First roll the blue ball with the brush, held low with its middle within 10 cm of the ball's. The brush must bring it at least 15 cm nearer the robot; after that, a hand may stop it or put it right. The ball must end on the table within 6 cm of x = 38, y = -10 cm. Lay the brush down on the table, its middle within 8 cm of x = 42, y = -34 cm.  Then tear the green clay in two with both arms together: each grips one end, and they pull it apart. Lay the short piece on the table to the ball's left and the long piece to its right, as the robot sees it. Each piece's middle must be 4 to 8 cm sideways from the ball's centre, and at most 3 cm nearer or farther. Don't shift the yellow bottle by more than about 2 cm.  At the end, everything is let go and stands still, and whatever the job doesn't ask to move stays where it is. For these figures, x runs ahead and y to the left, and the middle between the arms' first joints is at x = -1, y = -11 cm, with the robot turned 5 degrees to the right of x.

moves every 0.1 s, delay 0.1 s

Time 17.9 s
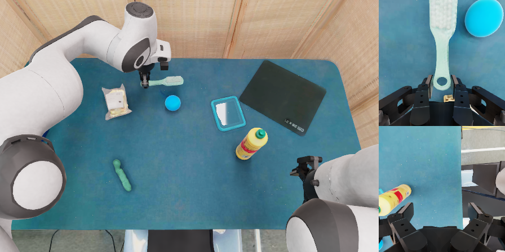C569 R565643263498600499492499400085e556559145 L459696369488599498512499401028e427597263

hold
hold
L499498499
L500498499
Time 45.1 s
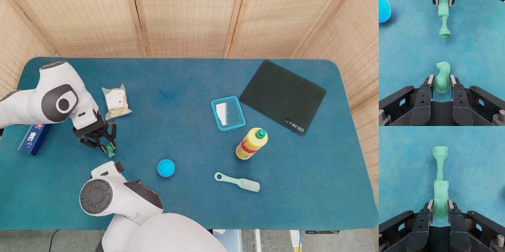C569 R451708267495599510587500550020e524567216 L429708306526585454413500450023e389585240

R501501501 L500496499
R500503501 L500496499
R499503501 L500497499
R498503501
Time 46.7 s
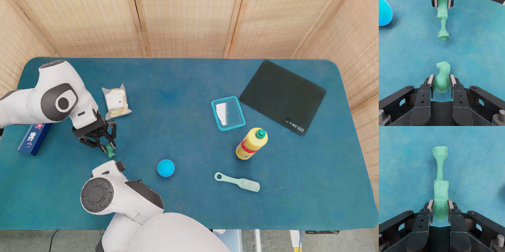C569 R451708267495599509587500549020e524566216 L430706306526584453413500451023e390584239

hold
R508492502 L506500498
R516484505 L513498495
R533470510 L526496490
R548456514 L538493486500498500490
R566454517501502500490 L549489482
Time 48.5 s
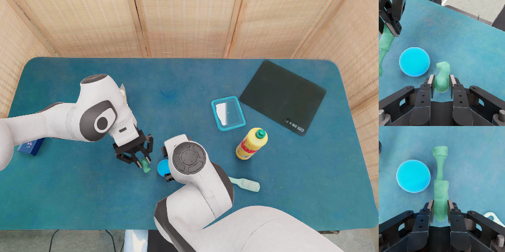C569 R499700283497600507592500540020e544557210 L464701292528584453414500449023e400575237

R503501501503500501490 L505498501
R503500501503500501490 L504498501
R503500501503500500490 L503498500
R503500500 L502499500
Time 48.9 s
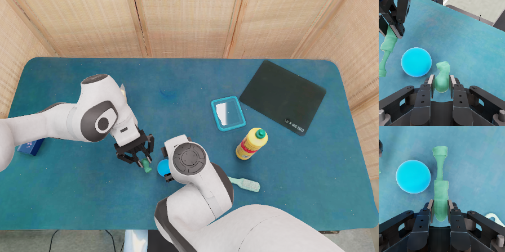C569 R498701284496600507592501540020e544557211 L465700292528584454415500448023e400575237

R503500499
R502500498
R500499498
R499498499
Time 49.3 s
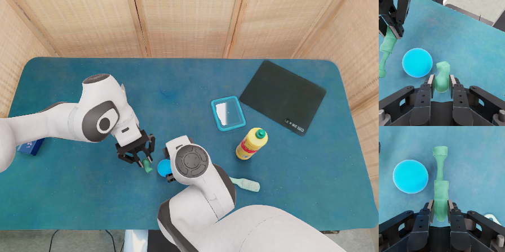C569 R500701284496600509591500541020e544557211 L465700292527585454414500448023e401574237

R499498499
R500498500
R501498500
R501498501
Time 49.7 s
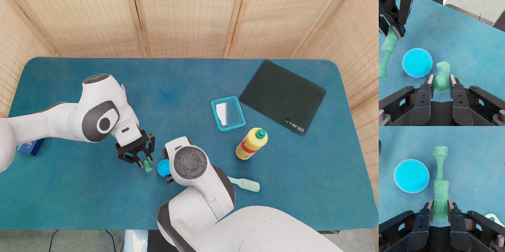C569 R499701283496600509592500540020e544557211 L465700292527585454414500448023e401574237

R501498500
hold
hold
hold
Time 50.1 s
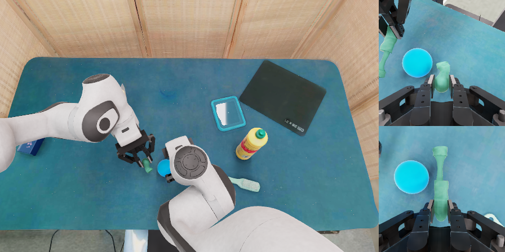C569 R499701284496599510592500540020e544557211 L465700292527585454414500448023e401574237

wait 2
R499509500 L501509502
R498517501 L503517503
R498526501 L503525503
R497533502 L504531502
R497534503 L504530502
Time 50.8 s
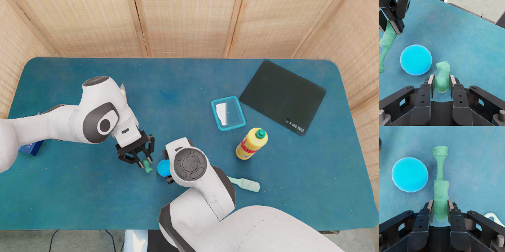C569 R500703283497600510591499540020e543558212 L465704292528584455415500447023e401576239

R496532504 L503526503
R496527505 L502521504
R495522506 L501516506
R494515507 L501511507
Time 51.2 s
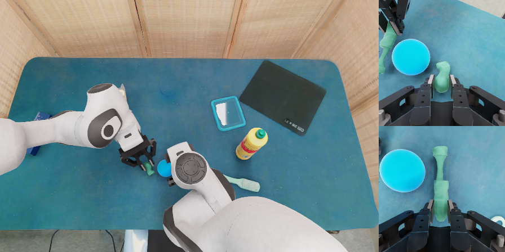C569 R500710282497600509591499540020e541560217 L466710291529584454415501447023e400580242

R494511508 L501507507501502502490
R494508509500500501514 L501504508501502502514
R494507509500500501514 L500503508501502502514
R494507509500500501514 L500503507501502502514
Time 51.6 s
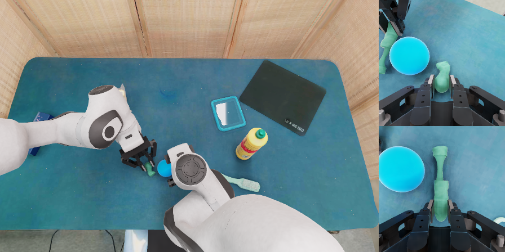C569 R500712281497600509591499540021e540561218 L466712291529584454415501447026e399581243

R495507508500500501513 L499503507501502502508
R496507505 L500503505
R498505503 L501502503
R500502501
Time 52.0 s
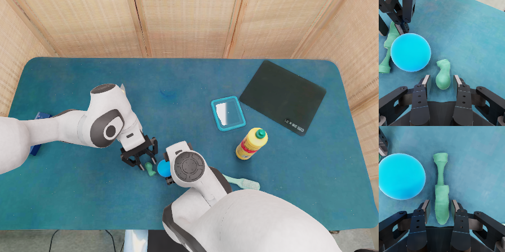C569 R499713283496600509591500540034e540563220 L466712293527585455414500448037e400581244

hold
R501498500 L498499499
R501497499 L498499499
R502497499 L498499499
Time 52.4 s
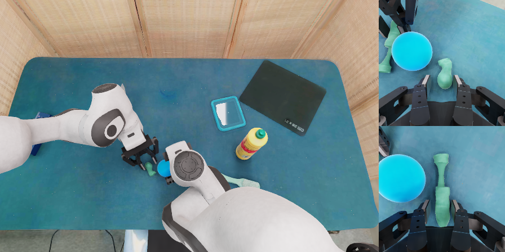C569 R498714284496600509591500540034e539563222 L466713293527585455414500449037e400582245

R502497499
R502497499
R501497498
R500497498
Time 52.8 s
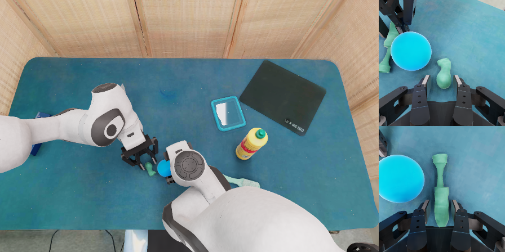C569 R499714284496600509592500540034e539563222 L466713293527585454414500449037e400582245

R500497498
R500498498
R500499497
R500499497
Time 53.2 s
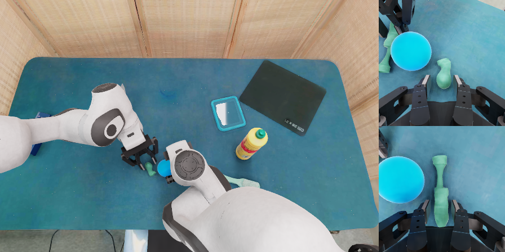C569 R499714284496599509592500540034e539563221 L466713293527585454414500449037e400582245

R501500496
R501500497
R501500498
hold
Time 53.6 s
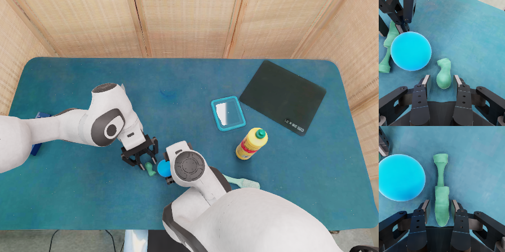C569 R499713284496600509591500541034e539563221 L466713293527585454414500449037e400582245

hold
hold
R501490497 L497489505
R502480494 L494480510
R507464492 L488466516
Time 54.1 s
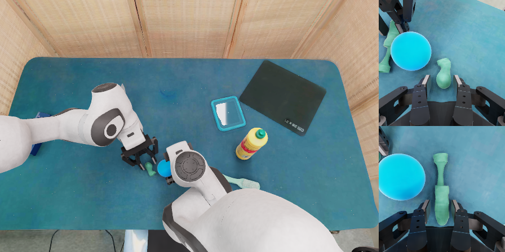C569 R499713284496600509591500540034e540563221 L466713293527585454414500449037e400582245

R512452490 L485454521
R522443493 L477444519
R531438497 L472437515
R533444499 L471441509
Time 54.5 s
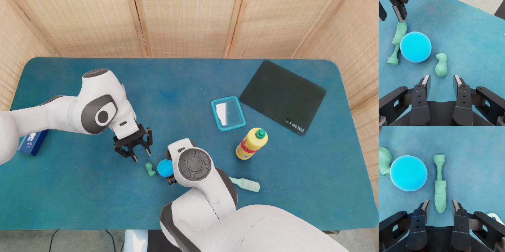C569 R500703282495599509592501540034e544558212 L461704298526585454414498449037e399579241

R531451500 L473447505
R523465499 L481461501
R516476498 L489471499e511482483
R509487497 L497483498e510488490
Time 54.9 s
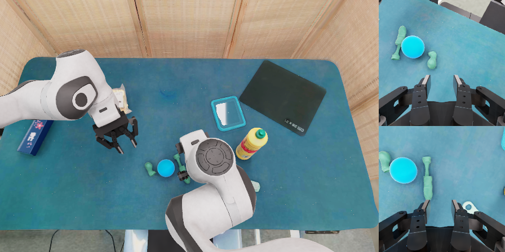C569 R510687284496599510592500540034e551552197 L451687302525585455414498449037e400572233

R505495497 L502490497
R503499498 L504494497
R502500499 L504496497
R502500500 L504496498
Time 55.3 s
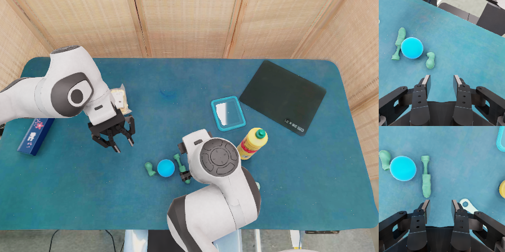C569 R511685283496599510591500541034e552552193 L450685302525585455414498449037e401570232

L504496498
L503497498
L501498498
R499499501
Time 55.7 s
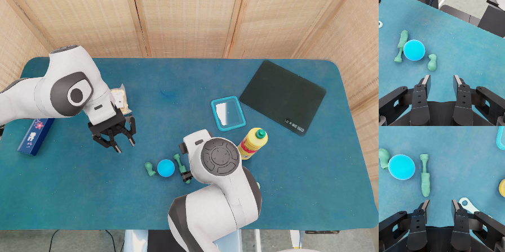C569 R512685283496600509592500540034e552552193 L451684301527585454414500449037e402570231

R498498501
R497498501 L499501498
R497499501 L500502499
R498499501 L500502499
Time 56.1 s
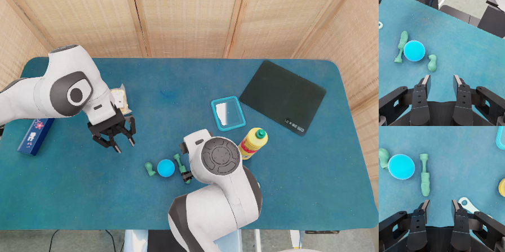C569 R512685283496600509591500541034e552551193 L451683301527585454414500449037e402569231

hold
hold
hold
hold
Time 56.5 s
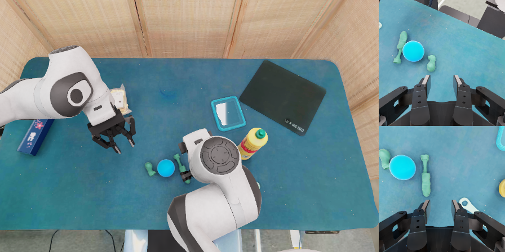C569 R511684283496600509591500541034e552551193 L451684300527585454414499449037e402569231

hold
hold
hold
hold
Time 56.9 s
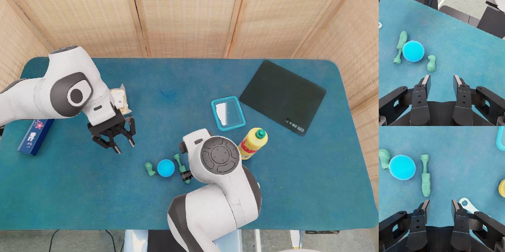C569 R511684283496600509591500541034e552551193 L451684300527585454414499449037e402569231

hold
hold
hold
hold
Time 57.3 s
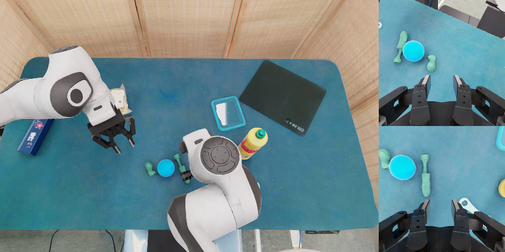C569 R511684283496600509591500541034e552551193 L451684301527585454414500449037e402569231

hold
hold
hold
hold
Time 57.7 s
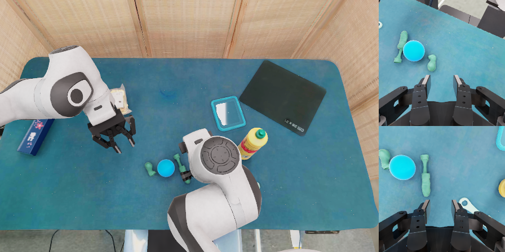C569 R511684283496600509591500541034e552551193 L451684301527585454414500449037e402569231

done
